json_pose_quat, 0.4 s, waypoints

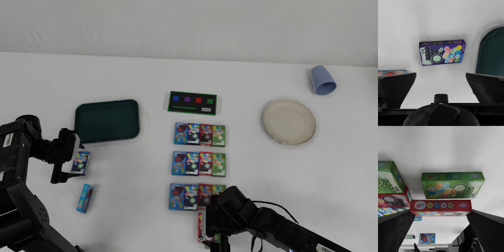R 137 -40 40, -1 57 -82, -100 0 2, 81. L 321 380 54, 12 -41 -90, 99 1 13, 87. Camera 18 18 883, 48 1 -88, 4 -100 1
{"right": {"position": [0.137, -0.040, 0.040], "rotation": [0.205, -0.673, 0.677, 0.216], "gripper": 0.081}, "left": {"position": [0.321, 0.380, 0.054], "rotation": [0.194, 0.697, 0.683, -0.102], "gripper": 0.087}}

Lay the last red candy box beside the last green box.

{"right": {"position": [0.128, -0.013, 0.044], "rotation": [0.253, -0.660, 0.660, 0.255], "gripper": 0.075}, "left": {"position": [0.319, 0.390, 0.045], "rotation": [0.179, 0.700, 0.685, -0.098], "gripper": 0.088}}
